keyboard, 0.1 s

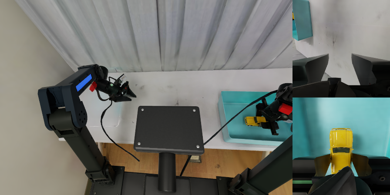R 452 715 256, 0 100 -1, 14 1 99, 43. L -150 600 365, 70 71 -7, -71 71 4, 41. Camera 778, -11 85 52, 99 13 0

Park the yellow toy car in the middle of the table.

R> a4 r27 w2 q1 x14 L> x1
